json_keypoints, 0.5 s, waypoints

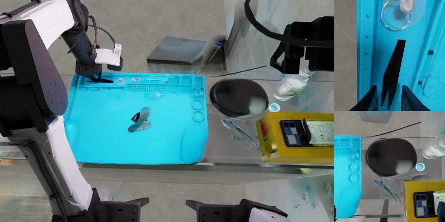R 275 -225 303, 46 1 -89, -1 -100 -2, 98. L 423 251 34, -1 1 -100, -99 -15 1, 25. Camera 64 5 550, 41 1 -91, 3 -100 0
{"right": {"points": [219.8, -226.6, 409.1, 276.0, -166.0, 303.9, 274.4, -284.1, 301.4]}, "left": {"points": [424.5, 250.2, 154.1, 400.8, 247.9, 34.4, 445.6, 254.6, 33.9]}}

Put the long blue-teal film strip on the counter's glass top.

{"right": {"points": [219.7, -226.5, 409.1, 275.9, -165.9, 303.9, 274.3, -284.1, 301.3]}, "left": {"points": [382.3, 190.8, 175.4, 356.9, 174.9, 55.5, 406.1, 208.3, 55.4]}}
